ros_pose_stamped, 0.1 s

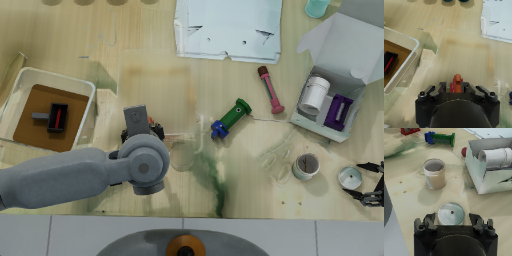R 389 -412 15, 37 60 -71, 85 -53 0, 72. L 474 109 120, 51 11 -85, 21 -98 0, 30. Camera 91 -19 1251, 32 1 -95, 3 -100 0
right_pose: {position: {x: 0.3888, y: -0.4125, z: 0.0152}, orientation: {x: -0.808, y: -0.450, z: -0.332, w: 0.185}}
right_gripper: {position: 0.0720}
left_pose: {position: {x: 0.4739, y: 0.1090, z: 0.1203}, orientation: {x: -0.957, y: -0.104, z: -0.270, w: 0.027}}
left_gripper: {position: 0.0300}

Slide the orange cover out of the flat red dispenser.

right_gripper: {position: 0.0731}
left_pose: {position: {x: 0.4782, y: 0.1038, z: 0.1179}, orientation: {x: -0.958, y: -0.110, z: -0.263, w: 0.026}}
left_gripper: {position: 0.0288}
